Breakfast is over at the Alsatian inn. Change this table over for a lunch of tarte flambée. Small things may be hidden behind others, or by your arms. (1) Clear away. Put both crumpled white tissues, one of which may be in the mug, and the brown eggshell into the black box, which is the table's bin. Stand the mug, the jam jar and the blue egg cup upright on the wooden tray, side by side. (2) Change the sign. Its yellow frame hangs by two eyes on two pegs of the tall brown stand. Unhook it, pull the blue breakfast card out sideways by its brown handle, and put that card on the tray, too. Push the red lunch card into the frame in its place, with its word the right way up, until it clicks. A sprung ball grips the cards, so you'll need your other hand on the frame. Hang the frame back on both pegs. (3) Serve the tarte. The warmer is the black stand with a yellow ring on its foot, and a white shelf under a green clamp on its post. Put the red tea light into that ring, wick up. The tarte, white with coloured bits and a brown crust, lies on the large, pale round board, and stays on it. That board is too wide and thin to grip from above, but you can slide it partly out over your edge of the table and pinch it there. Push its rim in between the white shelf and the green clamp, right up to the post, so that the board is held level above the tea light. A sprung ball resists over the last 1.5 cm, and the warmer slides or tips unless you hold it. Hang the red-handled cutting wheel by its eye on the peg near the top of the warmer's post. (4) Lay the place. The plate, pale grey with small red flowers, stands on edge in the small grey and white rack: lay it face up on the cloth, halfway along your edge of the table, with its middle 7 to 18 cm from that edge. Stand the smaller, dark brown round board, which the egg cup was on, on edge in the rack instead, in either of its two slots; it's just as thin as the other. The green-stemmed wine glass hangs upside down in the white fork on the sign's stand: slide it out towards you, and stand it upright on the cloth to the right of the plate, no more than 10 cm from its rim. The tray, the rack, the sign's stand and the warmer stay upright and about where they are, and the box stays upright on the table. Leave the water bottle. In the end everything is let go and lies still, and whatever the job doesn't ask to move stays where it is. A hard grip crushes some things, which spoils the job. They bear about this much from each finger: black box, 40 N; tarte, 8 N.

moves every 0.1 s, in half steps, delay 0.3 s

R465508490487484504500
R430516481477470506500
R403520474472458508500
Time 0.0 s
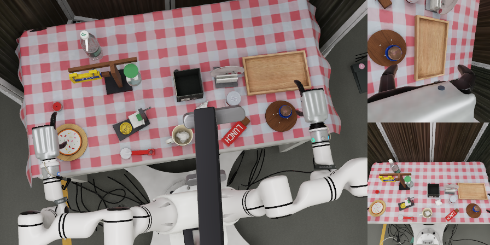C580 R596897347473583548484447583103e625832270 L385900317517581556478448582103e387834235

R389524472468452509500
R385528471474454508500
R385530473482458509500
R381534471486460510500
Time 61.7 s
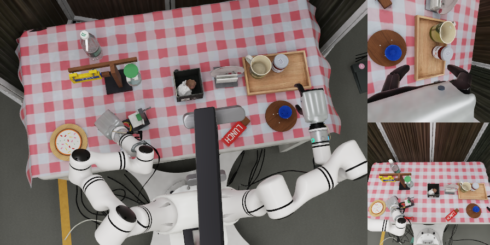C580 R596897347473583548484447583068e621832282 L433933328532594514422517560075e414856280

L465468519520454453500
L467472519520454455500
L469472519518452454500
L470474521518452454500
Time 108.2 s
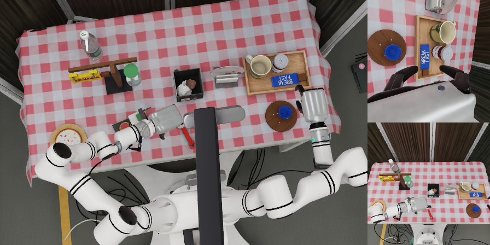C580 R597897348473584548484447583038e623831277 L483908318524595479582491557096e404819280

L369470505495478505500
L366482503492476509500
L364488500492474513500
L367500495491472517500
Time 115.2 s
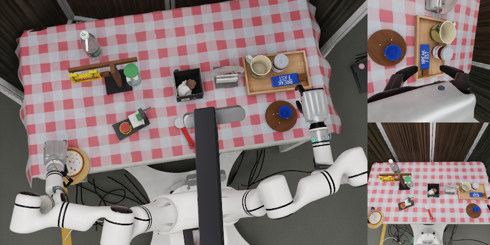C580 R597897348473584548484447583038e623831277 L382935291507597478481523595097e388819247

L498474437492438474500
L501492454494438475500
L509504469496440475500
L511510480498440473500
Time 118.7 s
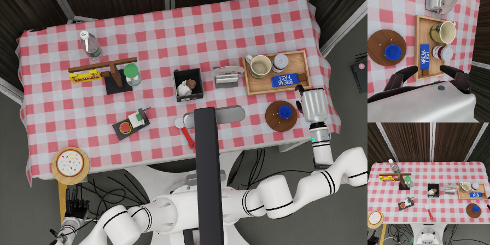C580 R597897348473584548484447583038e623831277 L387952263485500599500600500097e406847197

L501504531500500500489
L498502526
L498500522
L499500518
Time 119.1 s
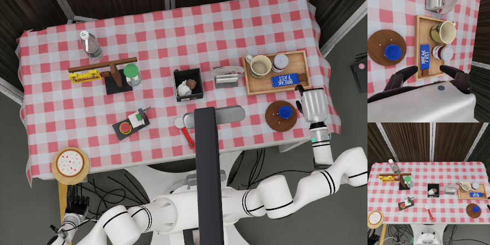C580 R597897348473584548484447583038e623831277 L387952268486500599500600500048e404848199

L498500514
L497500506
hold
hold
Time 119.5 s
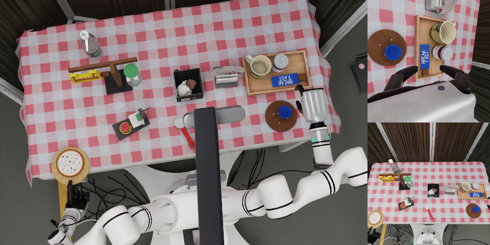C580 R597897348473584548484447583038e623831277 L387952272486500599500600500048e403848201

hold
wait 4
L498500500500500500460
L498500500500500500460
L500500500500500500486
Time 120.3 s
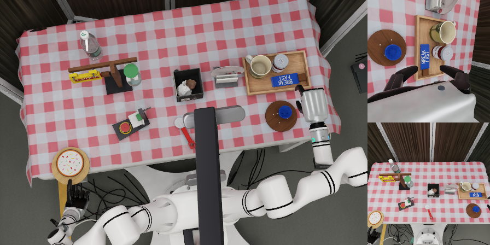C580 R597897348473584548484447583038e623831277 L387952272485500599500600500048e402848202

hold
hold
hold
hold
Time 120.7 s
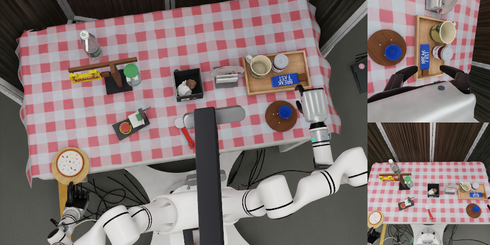C580 R597897348473584548484447583039e623831277 L387952272485500599500600500005e402848202

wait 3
L500496500
L500492500
L500484500
L500480498
L498476498
L498474500
L500484500
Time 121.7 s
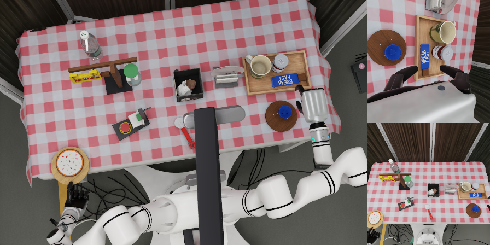C580 R597897348473584548484447583039e623831277 L387949272486500599500600500005e402846201

L500496498
hold
hold
hold
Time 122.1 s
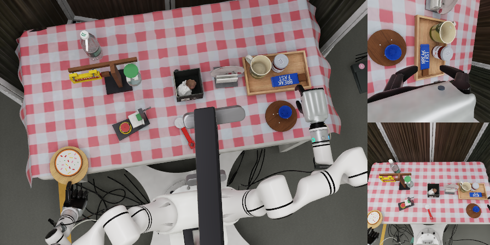C580 R597897348473584548484447583039e623831278 L387946272486500599500600500005e401842201

R460498498491488505505 L503482505500506500499
R421498497480476511505 L506466511500510500499
R389494496471466514500 L514462525500522500499
R379494497468464513500 L523466534500532500499
R372502491469468519500 L524468540502536500499
R373510485472474526500 L525470543502538500499
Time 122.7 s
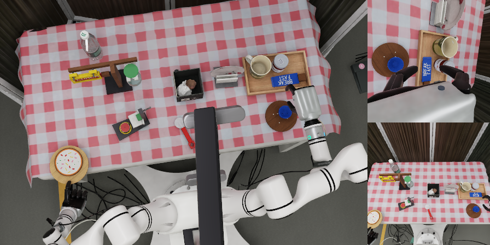C580 R585897347463586535477455586039e621827281 L388942273491500600500600500005e399839202

R374524476472484534500 L522476540500540500499
R373532471474492538500 L520478540500540500499
R373538469474496538500 L520482542500538500499
R371534471474496538500 L522486542500538500499
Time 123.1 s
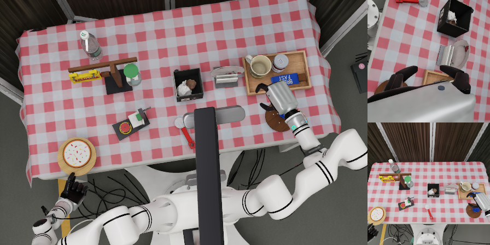C580 R560898345444582507466469589039e616821290 L393936281516499599500600500005e393833211

R367524482471488528500 L522488540500540500499
R365518494473482516500 L522488538502540500499
R365504508477474506500 L526492537502538500499
R365500510474466500500 L530494537500538500499
